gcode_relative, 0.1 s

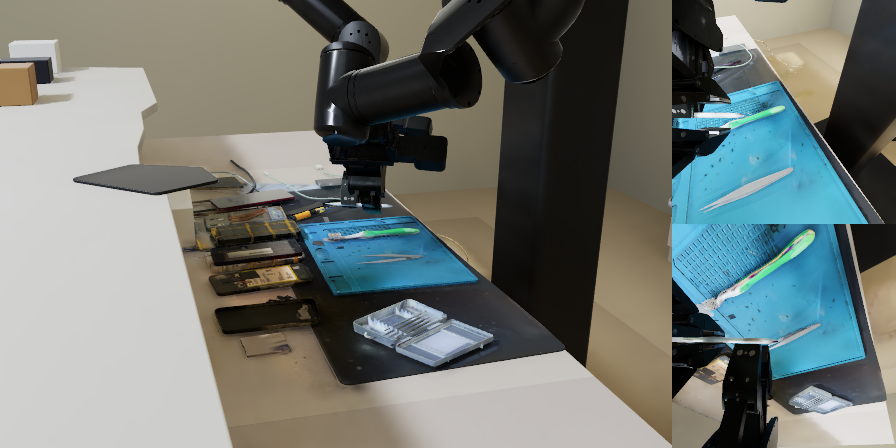R 234 -16 87, 34 58 -75, 37 65 67, 5. L 200 24 93, -34 -58 -75, 35 66 -67, 27. Camera 612 1185 468, -27 -91 -32, -96 28 0

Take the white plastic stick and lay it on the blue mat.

T1 G91 G1 X0.0 Y0.0 Z0.0 A0.0 B0.0 C0.0 S0.0
T2 G91 G1 X-0.4 Y-1.2 Z-1.5 A0.0 B0.0 C0.0 S26.8
